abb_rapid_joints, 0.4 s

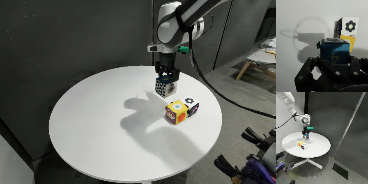R joints 13 29 -7 -105 5 133 -84, 639 70 171, -1 -1 -100, -100 2 1, 70. Camera 197 529 549, 69 -45 -56, -57 -82 -5
MoveAbsJ [13.0,29.1,-7.2,-104.9,4.9,132.9,-83.9], vmax, fine, tool0;
g_MoveTo 70.5;

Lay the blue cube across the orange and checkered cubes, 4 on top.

MoveAbsJ [11.6,18.6,-7.6,-122.1,5.0,140.2,-88.4], vmax, fine, tool0;
g_MoveTo 30.7;
